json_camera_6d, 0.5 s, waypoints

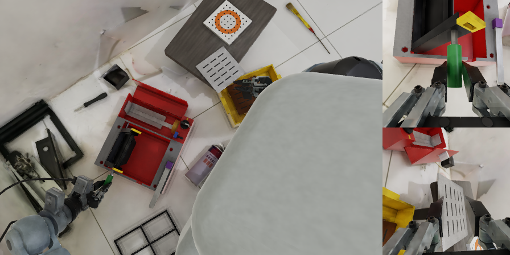R 155 -144 1045, -90 -17 39, -25 -54 -80, 28. L -274 181 1001, 39 -28 88, 90 32 -30, 19. Camera 1200, 0 -20 -98
{"right": {"position": [0.155, -0.144, 1.045], "rotation": [-0.352, 0.823, -0.446, -0.247, -0.541, -0.804], "gripper": 0.028}, "left": {"position": [-0.274, 0.181, 1.001], "rotation": [0.199, -0.906, -0.373, 0.898, 0.321, -0.300], "gripper": 0.019}}

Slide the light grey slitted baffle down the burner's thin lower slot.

{"right": {"position": [0.162, -0.148, 1.081], "rotation": [-0.265, 0.926, -0.269, -0.080, -0.299, -0.951], "gripper": 0.028}, "left": {"position": [-0.273, 0.181, 1.001], "rotation": [0.199, -0.907, -0.372, 0.901, 0.318, -0.295], "gripper": 0.000}}
